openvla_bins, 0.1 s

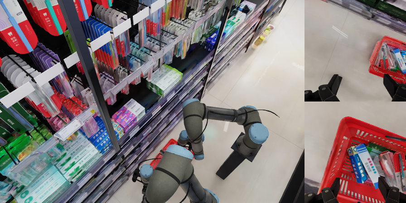R 248 438 1879, -1 59 80, -30 76 -57, 78. L -33 582 1455, 0 58 81, 31 -77 55, 88. Camera 2054, 0 -58 -82

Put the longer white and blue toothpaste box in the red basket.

127 116 112 128 130 130 254 128 128 128 128 128 128 254
